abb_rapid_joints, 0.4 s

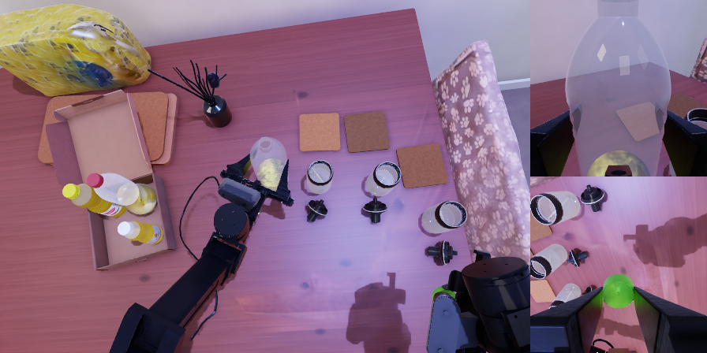R joints 18 87 104 -97 -1 -59, 249 -220 259, 18 7 -98, -96 21 -16, 31. L joints -25 123 63 55 0 -1, 528 72 134, 91 -40 -8, -41 -91 0, 75. Camera 298 -5 851, 25 12 -96, 1 -99 -12
T_ROB_R: MoveAbsJ [18.3,86.5,104.0,-96.6,-0.6,-59.3], vmax, fine, tool0;
T_ROB_R: g_MoveTo 31.3;
T_ROB_L: MoveAbsJ [-24.9,123.2,63.2,55.0,0.4,-0.8], vmax, fine, tool0;
T_ROB_L: g_MoveTo 74.5;

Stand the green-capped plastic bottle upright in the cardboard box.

T_ROB_R: g_MoveTo 0.0;
T_ROB_L: MoveAbsJ [-27.7,112.4,53.0,58.9,1.6,-0.1], vmax, fine, tool0;
T_ROB_L: g_MoveTo 33.8;
